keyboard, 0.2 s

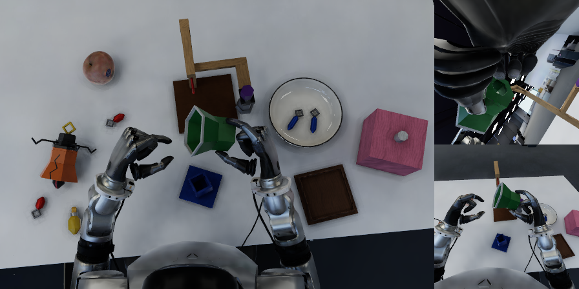R 16 697 197, -95 -7 29, -27 60 -75, 53, tips -16 -64 139, -16 -131 135, 0 -77 86, 15 -79 83, 27 -83 74. L -88 692 174, 99 4 11, -4 -71 70, 27, tips 0 76 133, -2 117 132, 6 81 79, 21 83 75, 35 84 71. Camera 956, 0 97 26, 100 0 0

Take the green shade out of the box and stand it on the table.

R> x13 L> d20 f3 w4 l1 x3
